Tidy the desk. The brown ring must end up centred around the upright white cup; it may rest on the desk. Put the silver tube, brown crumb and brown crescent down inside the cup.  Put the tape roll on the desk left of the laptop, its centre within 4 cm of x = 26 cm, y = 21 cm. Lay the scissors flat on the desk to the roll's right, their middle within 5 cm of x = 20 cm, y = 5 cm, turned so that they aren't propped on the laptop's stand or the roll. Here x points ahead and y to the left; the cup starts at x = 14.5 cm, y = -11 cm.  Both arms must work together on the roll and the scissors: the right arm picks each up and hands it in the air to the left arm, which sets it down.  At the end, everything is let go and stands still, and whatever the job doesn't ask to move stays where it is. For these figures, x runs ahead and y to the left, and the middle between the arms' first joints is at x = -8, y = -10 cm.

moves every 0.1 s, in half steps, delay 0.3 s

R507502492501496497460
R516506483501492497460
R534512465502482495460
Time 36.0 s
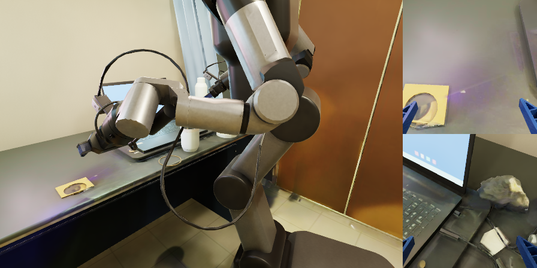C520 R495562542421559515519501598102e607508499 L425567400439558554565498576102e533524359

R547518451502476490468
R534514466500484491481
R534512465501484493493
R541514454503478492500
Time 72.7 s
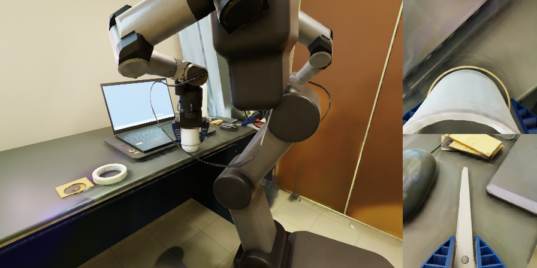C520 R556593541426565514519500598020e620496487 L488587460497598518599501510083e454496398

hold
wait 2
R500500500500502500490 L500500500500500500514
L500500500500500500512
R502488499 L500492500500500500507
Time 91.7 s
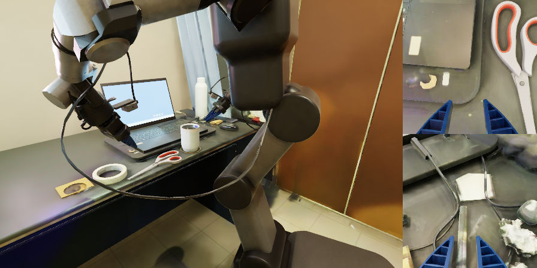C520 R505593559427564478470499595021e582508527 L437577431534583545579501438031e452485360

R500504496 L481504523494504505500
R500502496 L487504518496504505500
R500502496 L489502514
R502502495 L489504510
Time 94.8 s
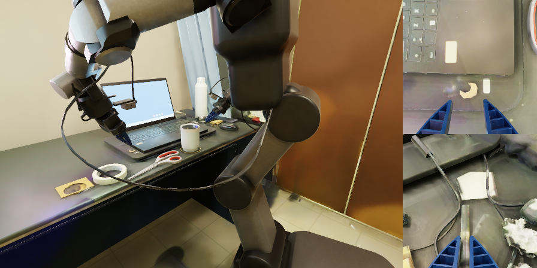C520 R505594559427564477470500595009e581508527 L429580442531588535575500434031e449487376

hold
hold
R500488500500500500490
R500476500
R500458491504498498492
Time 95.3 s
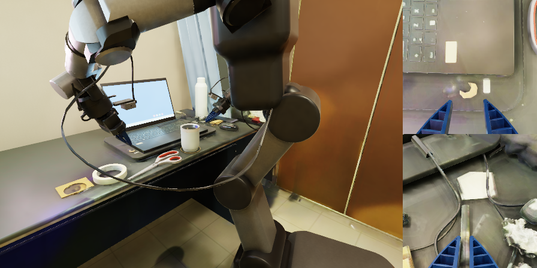C520 R505594559427564477470500595009e582508527 L429580442531588535575500434031e449487376

R499444480504496495492
R497440454507492492492
R494444436510488488492
R492458423510486488492
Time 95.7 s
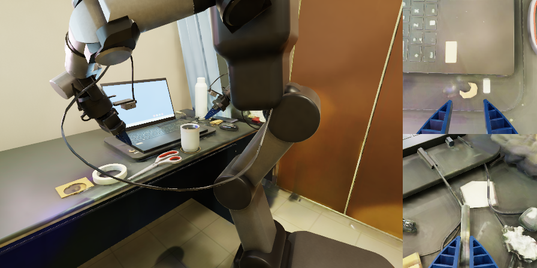C520 R505588557428565477470501595009e587505527 L429580442531588535575500434031e449487376

R493472425507486487492
R493478425507488487492
R490476429510488488492
R489474427508486489492
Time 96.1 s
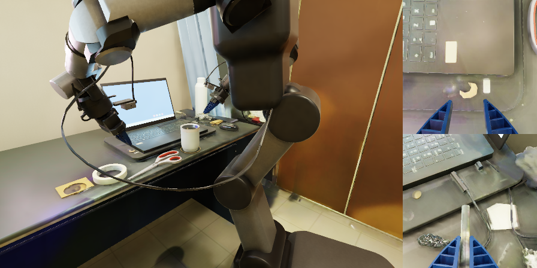C520 R503578545435573477464498593009e597497528 L429580442531588535575500434031e449487376

R490474429508486489492
R490474429507488487492
R487474428507488487492
R485474431508488489492
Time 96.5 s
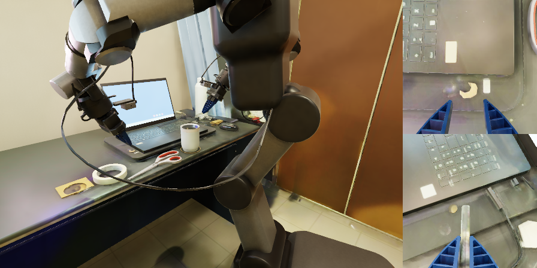C520 R501573530446581477457496590009e598491531 L429580442531588535575500434031e449487376

R484472430506488490492
R486472429506488490492
R484472430506486490492
R484472430506486490492
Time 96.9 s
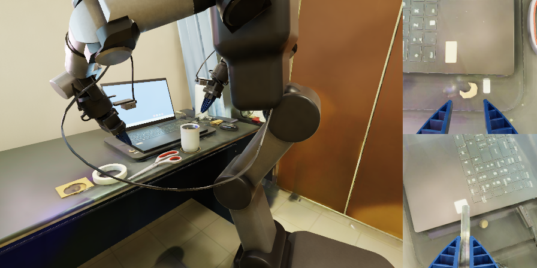C520 R500569518455586478451496587009e594491534 L429580442531588535575500434031e449487376

R482472430509488491492
R483472428508488489492
R482472426506488490492e402512519
R481474429507488492492e394502517
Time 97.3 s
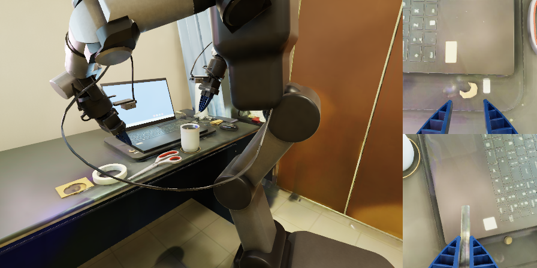C520 R498564504465591480445497583009e584496536 L429580442531588535575500434031e449487376

R487478435509486491492
R484482430507488492492
R484488430507488492492e363450514
R486492438509488491492e372448501
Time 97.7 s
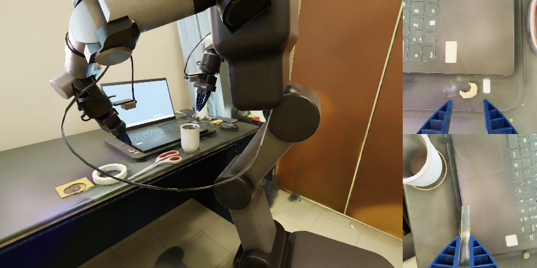C520 R495559488475595483439498579009e561497539 L429580442531588535575500434031e449487376

R489494465506490495492
R490496472504492498492
R493500470503496496492
R493500465503496496492e442478483
